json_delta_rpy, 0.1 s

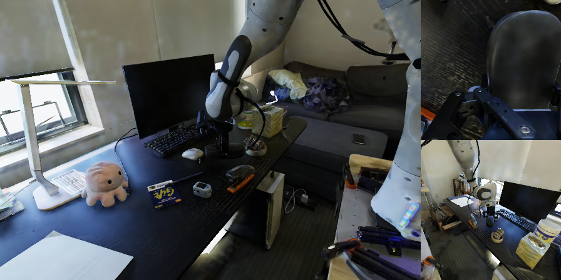R 576 -91 45, 6 -9 -99, 55 -83 11, 70. Camera 162 615 506, 51 -74 -44, -84 -54 -5

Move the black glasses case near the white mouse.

{"arm": {"position": {"x": -0.2, "y": 0.3, "z": -0.4}, "grip": 0.35}}
